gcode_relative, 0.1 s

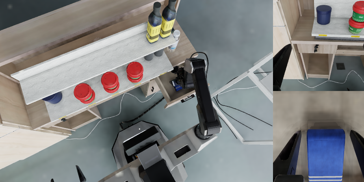R 360 -452 -115, 43 -4 -90, -9 -100 0, 70. L 129 334 312, 99 -1 -15, 0 -100 3, 106. Camera 99 14 1117, 25 -14 -96, -48 -88 0

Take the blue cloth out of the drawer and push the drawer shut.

T1 G91 G1 X0.0 Y0.0 Z0.0 A0.0 B0.0 C0.0 S32.4
